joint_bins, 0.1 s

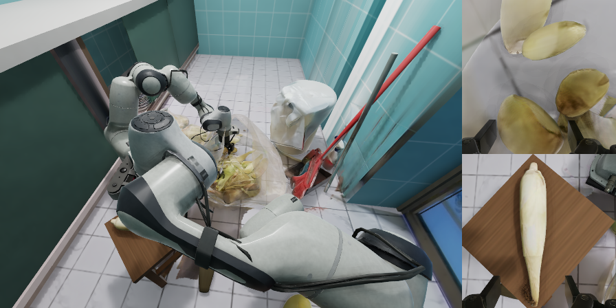R joints 68 -59 31 -139 33 96 -29, -181 -64 449, -12 23 -97, 89 45 0, 70. L joints -14 25 -18 -129 15 151 -42, 453 98 36, 0 0 -100, -3 -100 0, 76. Camera -287 -389 983, 58 34 -74, 51 -86 0

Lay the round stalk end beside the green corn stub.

128 128 128 128 128 128 128 202 128 128 128 128 128 128 128 221
